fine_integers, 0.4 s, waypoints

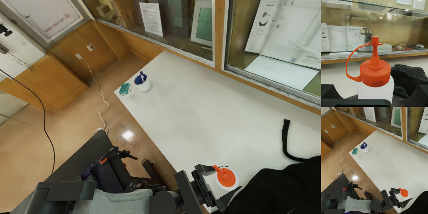R 471 -341 150, 93 -36 6, -36 -93 3, 50. Camera 409 -328 617, 17 60 -79, 70 -64 -33
47127,-34062,15023,19462,-3317,20552,5044

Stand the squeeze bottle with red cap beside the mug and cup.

51700,-18248,17281,20299,-1928,21671,901
